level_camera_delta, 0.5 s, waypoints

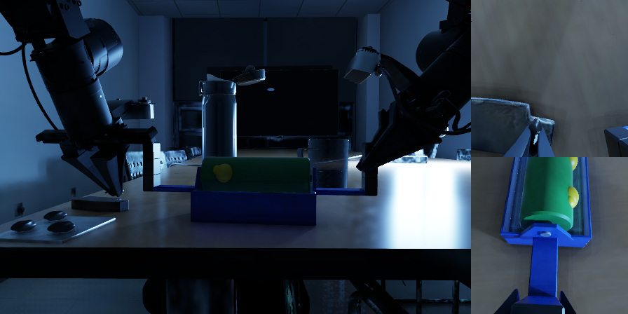R 159 22 472, -69 72 9, 14 2 99, 28. L -163 60 532, 18 87 45, 92 0 -38, 6. Camera 92, 0 4 100, 100 0 0

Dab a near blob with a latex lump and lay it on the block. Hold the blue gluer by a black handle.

R500500500500500500472 L500501498499500500513
